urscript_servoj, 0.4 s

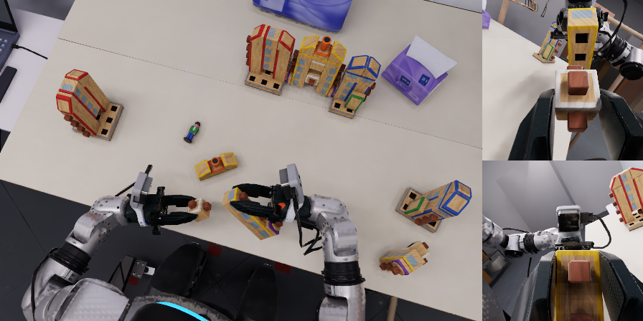R joints -46 -27 27 14 55 36 72, 254 41 183, -27 96 9, 83 28 -49, 31. L joints 16 41 3 -12 -57 11 -65, 204 115 125, 43 -90 12, -82 -33 47, 31. Camera 137 -22 857, 26 12 -96, 43 -90 0
servoj([-0.7961, -0.4748, 0.4673, 0.2429, 0.9679, 0.6342, 1.2584]) # right
rq_move(158) # right
servoj([0.2835, 0.7158, 0.0467, -0.2175, -1.0030, 0.1893, -1.1295]) # left
rq_move(160) # left

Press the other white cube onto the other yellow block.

rq_move(255) # right
servoj([0.2778, 0.6992, 0.0208, -0.2305, -1.0129, 0.1947, -1.1503]) # left
rq_move(255) # left
